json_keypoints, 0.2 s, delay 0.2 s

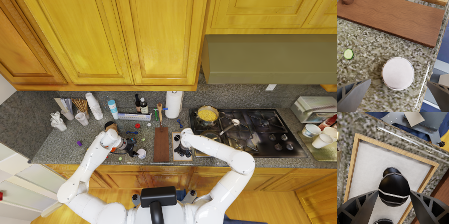R 441 -166 68, 19 7 -98, -28 96 1, 42. L 461 182 97, 13 -45 -88, -96 -29 1, 77. Camera -87 -37 1111, 67 -4 -74, -6 -100 -1
{"right": {"points": [417.4, -173.9, 185.4, 449.4, -195.6, 67.7, 432.0, -136.3, 68.2]}, "left": {"points": [445.3, 235.8, 203.1, 414.7, 167.7, 97.5, 507.1, 195.5, 96.9]}}

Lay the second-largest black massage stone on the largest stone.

{"right": {"points": [494.3, -156.6, 193.9, 520.5, -167.1, 76.9, 520.5, -147.1, 76.8]}, "left": {"points": [445.2, 235.6, 203.1, 414.0, 167.4, 97.4, 507.8, 195.6, 96.9]}}
